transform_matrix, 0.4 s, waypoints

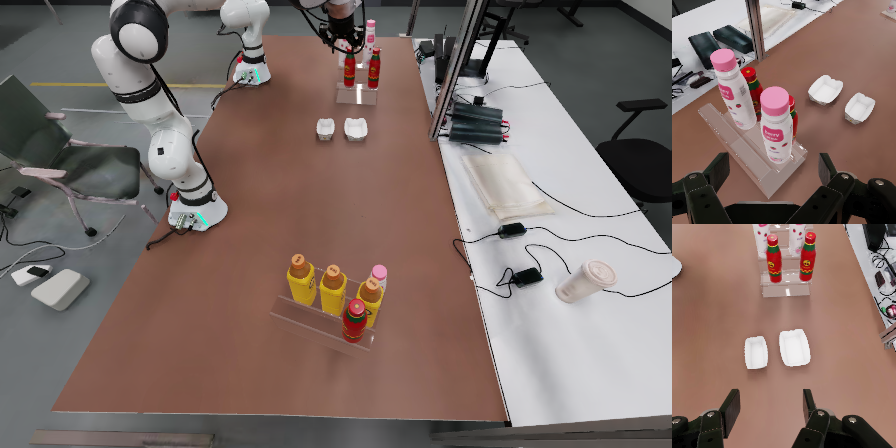R 520 -194 484, 6 52 -85, 99 -11 0, 62. L 455 447 395, 45 -55 -70, -77 -64 1, 82. Camera 534 -1246 930, -2 59 -80, 100 4 0
right matrix: 0.094 0.994 0.057 0.520 0.845 -0.110 0.523 -0.194 0.527 -0.001 -0.850 0.484; gripper: 0.062
left matrix: 0.454 -0.769 0.451 0.455 -0.537 -0.640 -0.550 0.447 0.711 0.007 -0.703 0.395; gripper: 0.082

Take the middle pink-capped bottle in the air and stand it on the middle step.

right matrix: 0.094 0.994 0.060 0.521 0.843 -0.111 0.526 -0.194 0.529 0.002 -0.849 0.484
left matrix: 0.458 -0.761 0.460 0.456 -0.541 -0.649 -0.535 0.448 0.705 -0.004 -0.709 0.392
